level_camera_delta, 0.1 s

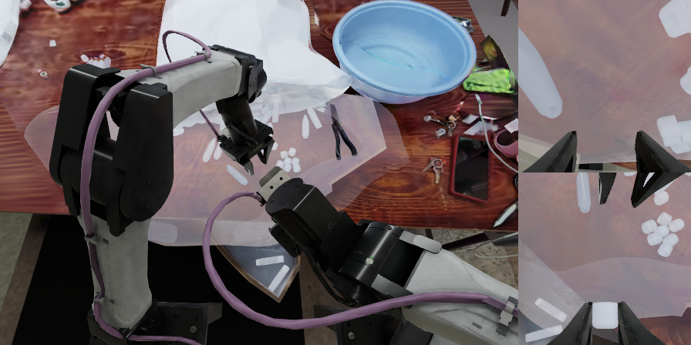R 40 473 145, -25 79 56, 74 -21 63, 17. L -20 533 265, 23 93 -29, 73 3 68, 38. Camera 574, -2 91 42, 100 3 0

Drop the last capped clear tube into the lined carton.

R500500500500500500484 L464495498502496499501
